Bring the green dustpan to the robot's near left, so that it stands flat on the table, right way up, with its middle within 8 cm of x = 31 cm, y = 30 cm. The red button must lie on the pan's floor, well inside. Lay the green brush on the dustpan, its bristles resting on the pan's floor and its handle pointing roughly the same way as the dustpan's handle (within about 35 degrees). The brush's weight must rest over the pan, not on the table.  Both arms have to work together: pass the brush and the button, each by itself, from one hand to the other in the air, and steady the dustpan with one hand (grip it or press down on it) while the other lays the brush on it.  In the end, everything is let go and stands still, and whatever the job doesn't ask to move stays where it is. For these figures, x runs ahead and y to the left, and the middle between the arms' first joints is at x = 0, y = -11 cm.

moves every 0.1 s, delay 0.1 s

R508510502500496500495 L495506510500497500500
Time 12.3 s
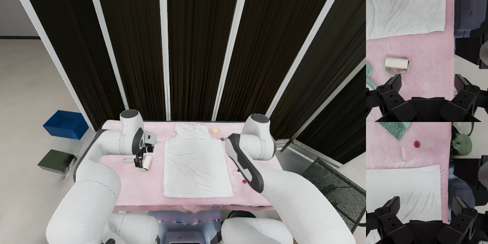C547 R577697362499600498495497400085e573611246 L451697366500600497496497400085e449611250

R515521504500491500495 L490513521500494500500
R524533505500487500487 L485520532500490500491
R530543504500484500491 L481525539499488500491
R532547504499483500493 L479528543498487500494
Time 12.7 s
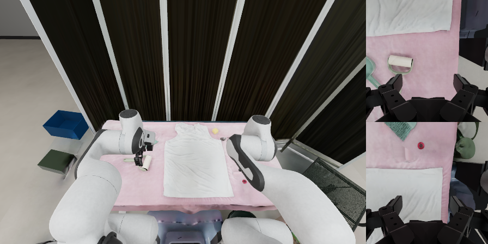C547 R582702364499600499505499400071e574610248 L449700371501600500503500400076e449609255

R525538502499487500500 L483523535498490501500
R525537502499486499491 L483523536498490501494
R527538503500485499491 L483523538498489501494
R530542504500483499493 L481524542499488501500
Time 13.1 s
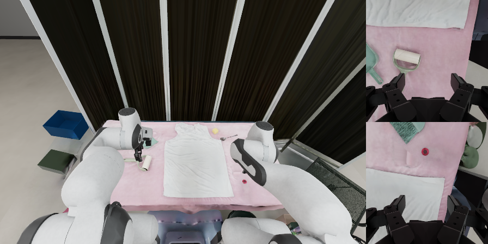C547 R589712366499600499519499402061e576608255 L444706381501600499512499401070e449605268

R525536502500487499500 L483521534499490501500
R526537501499487499490 L482523536498490501494
R527538502499485499490 L481524537498489501494
R530542503500483499491 L480525542499488501500
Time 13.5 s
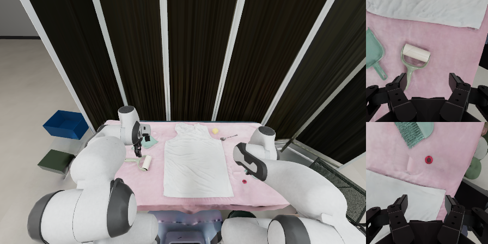C547 R596722367499600500532500405052e578606263 L440712391501600499522499402064e449604281

R525536501499487500500 L483522535499490501500
R524539501499486500494 L483523536499490501494
R523541501499485499494 L482524538499489501494
R525546502500483499495 L480526542499488501500
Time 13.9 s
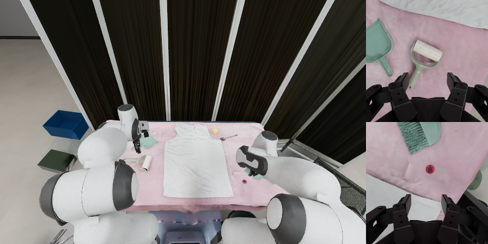C547 R603731369499600500545501411045e580604273 L435717400501600500531500405058e448604293

R519539501499486499500 L483522535499490501500
R515543500499486499500 L482524536499489501494
R510545501499485499500 L482526538499489501494
R509550502499483500500 L481527542499488501500
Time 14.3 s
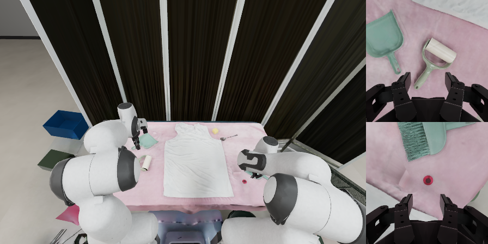C547 R609742370501600501557500418045e582604285 L431723409501600500540500409052e446606305

R506542500499487500500 L484523535499490500500
R504538499499489500500 L483525537499489500500
R503534499499490500500 L483527538500488500500
R501532500500490500500 L482529542500487500500
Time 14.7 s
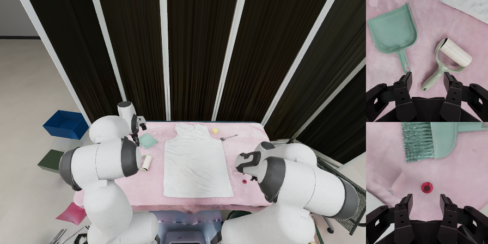C547 R610753370500600501567500426045e582606297 L426728419500600500549500413052e444610316

R501525500499492500500 L486525535500490500500
R501518499499495500500 L487531533500490499500
R501510500 L489534530500489499500
R501505502 L490535527500489499500
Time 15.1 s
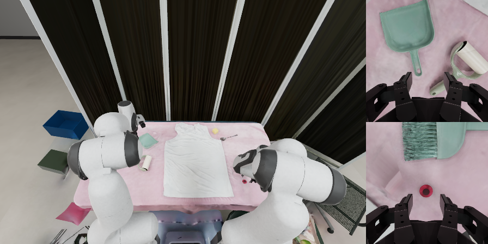C547 R610758369500600500571500430045e582607303 L422735427499600500557500418052e443615325

R500503503 L491533524500490499500
R500503502 L493527520500492499500
R499504501 L496523516501493499500
R499504501 L498519512501493499500
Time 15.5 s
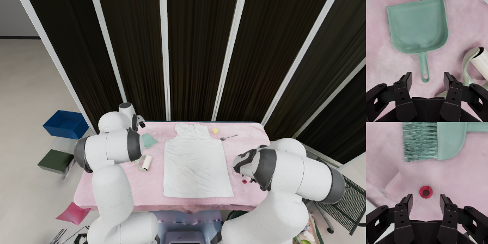C547 R611758369500600500571500430045e582607304 L419743432499600499562500422052e442620332

R499504501 L499517508501494498500
R499504501 L499516506500494498500
R499504501 L499515505500495499500
R499504501 L499515505500495499500
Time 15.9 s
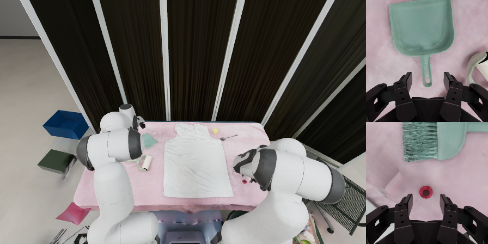C547 R610758369500600500571500430045e582607304 L419747433499600499565500424052e441622335

R499504501 L499515506501495499500
R500503501 L499514505501496499500
R500502500 L500511505501496499500
L500509504500497499500
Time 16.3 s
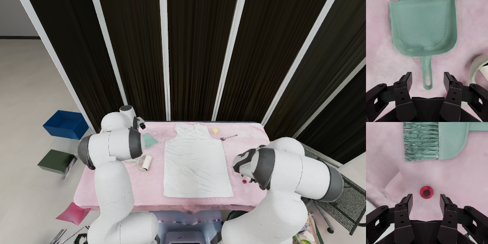C547 R610759370500600500572500430045e581608305 L419749433499600500567501426052e441623336

L500506504
L500505504
L500505504
L500505503
L500506503
L500506503
L500506503
L500505503
L500505502
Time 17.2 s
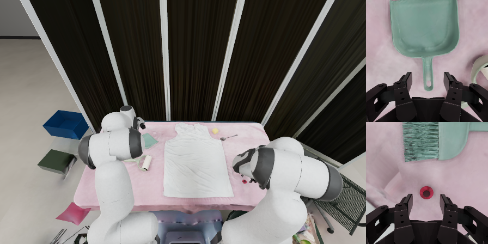C547 R610760370500600500572500430045e581608306 L419750434499600500567501426052e441623337

L500505502
L501504502
L501504502
L501503502
L501503502
L501503502
L501503502
L501503502
L501503501
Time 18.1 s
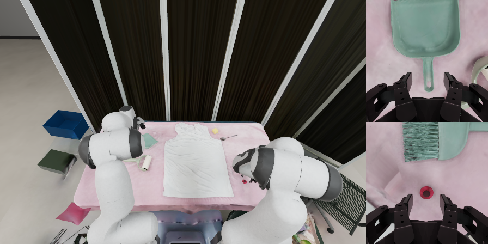C547 R610760370500600500572500430045e581608306 L419750434500600500568500427052e441624337

L500502501
hold
hold
hold
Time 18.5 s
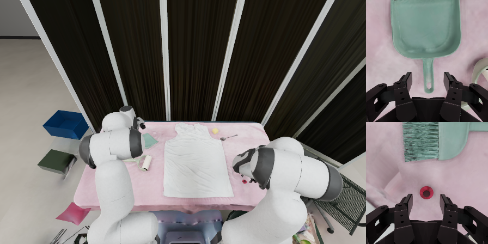C547 R610759370500600500572500430045e581608306 L419751434500600500568500427052e441624338

hold
R500506500 L501503500
R500514499 L502506500
R500521499 L502511500
R499527498 L501515501
R500527497 L501518501
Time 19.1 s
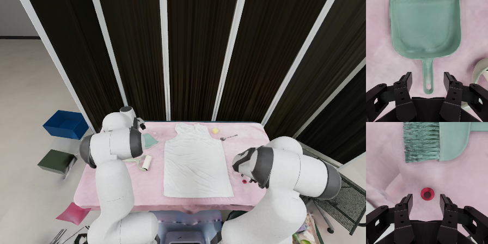C547 R610761370499600502571502430045e581608308 L419753434500600499568499427052e441625339

R501523497 L501519501
R503517498 L501515502
R503513500 L501512502
R503511502 L501510502
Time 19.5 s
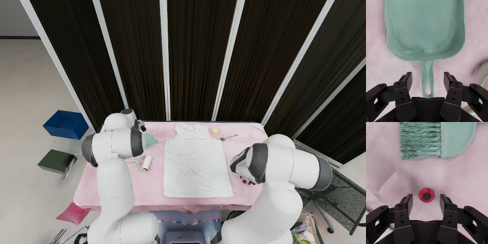C547 R610766369500600501572501430045e581610313 L419758434500600499569499427052e441627341

R502510502 L501509502
R502510502 L501508502
R502511502499500499495 L501508502
R502513502499500499495 L501509502
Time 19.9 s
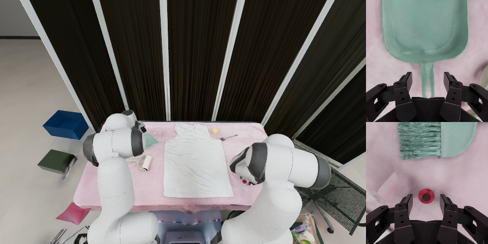C547 R610766369500600501572501430044e581611314 L419760434500600499569499427052e441628342

R502512502 L501507502
R502511502 L501504502
R503509502 L502502502
R503508502 L502500502
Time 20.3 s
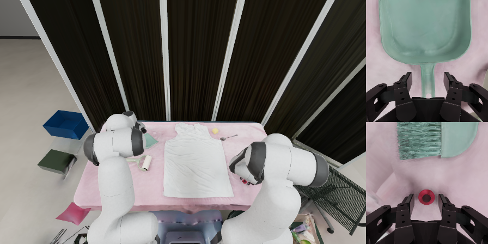C547 R610768369500600501571501430040e581611315 L419762434500600499569499427052e441629343

R502508502 L502500502
R502508502 L502500502
R502508501 L502500502
R502508501 L502500501
R502507501 L502500501
R501507502 L501501501
R501507502
R501507502
R501507501
R501507501
R502507501
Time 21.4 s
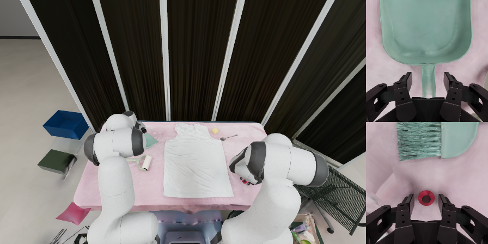C547 R610768369500600501572500430040e581611315 L419762434500600499569500427052e441629343

R502506501
R502506501
R501505501
R501505501
R501505501
R501505501
R501505501
R502505501
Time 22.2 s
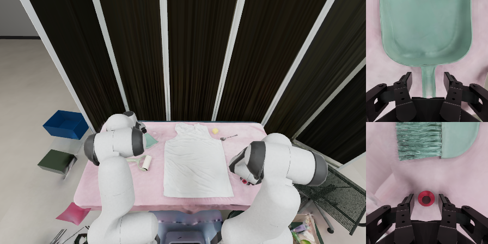C547 R610768369500600501572500430040e581612316 L419762434500600500569500427052e441629343

R502504501
R502504501
R502504501499499500494 L500499499500500500460
R502504501499499500494 L500499499500500500460
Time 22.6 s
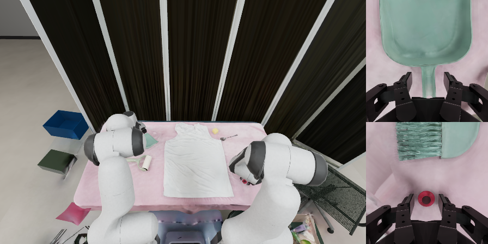C547 R610768369500600501571500430039e581612316 L419762434500600500568500427048e441629343

R501503501499499500489 L500499499500500500460
R499502501499499500494e500501503 L500499499500500500462
R500500500500500500495 L500500500500500500472
R500500500 L500500500500500500474
